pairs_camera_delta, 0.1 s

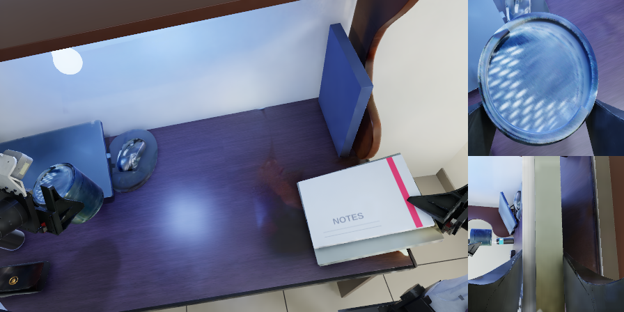R 404 103 648, -58 -50 64, 44 47 77, 37. L -361 92 610, 33 -41 85, 94 17 -28, 84. Camera 738, -14 -53 -84

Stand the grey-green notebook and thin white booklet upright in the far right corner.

R: position x=-6 y=-8 z=-10 rotation rx=+1.9 ry=-0.6 rz=+1.8 grip=-17 | L: position x=+0 y=+0 z=+0 rotation rx=+0.0 ry=+0.1 rz=+0.0 grip=-17
